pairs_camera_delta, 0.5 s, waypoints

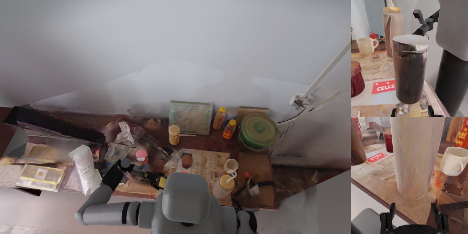R 317 516 1168, -44 -49 75, 88 -39 26, 70. L -77 410 1233, 88 45 14, -32 78 -54, 64. Camera 1300, 1 -54 -84

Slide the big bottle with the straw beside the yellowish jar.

R: position x=-20 y=-33 z=+22 rotation rx=+0.1 ry=+0.0 rz=-0.1 | L: position x=+0 y=+0 z=+0 rotation rx=+0.0 ry=+0.0 rz=-0.1 grip=+1
